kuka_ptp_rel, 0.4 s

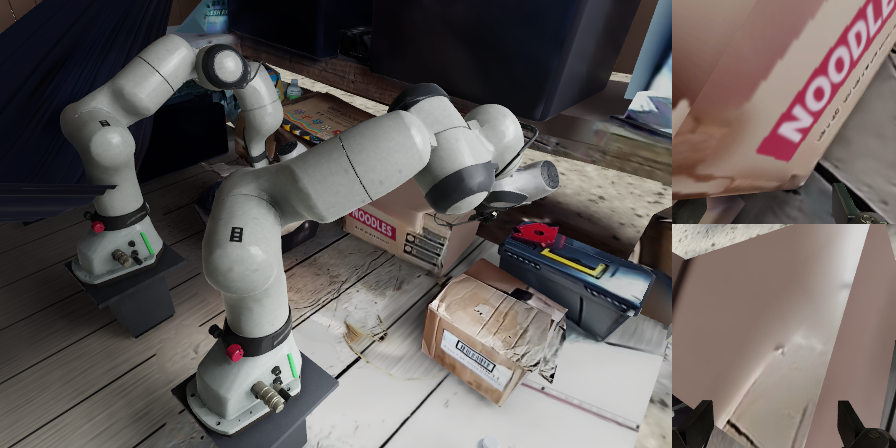R joints -41 62 39 -83 20 138 -49, 755 -289 249, 28 68 -68, 31 -73 -60, 88. L joints -4 58 -16 -112 -25 207 74, 668 114 126, 56 -13 -82, -71 -58 -39, 88. Camera -296 -744 921, 61 56 -56, 68 -74 0

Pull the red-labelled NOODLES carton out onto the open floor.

R: PTP_REL {A1 0.40, A2 0.06, A3 -0.30, A4 0.34, A5 -0.27, A6 -0.05, A7 0.27}
L: PTP_REL {A1 -0.32, A2 -0.07, A3 0.46, A4 -0.01, A5 0.48, A6 -0.18, A7 -0.71}
L: GRIP(87.6)
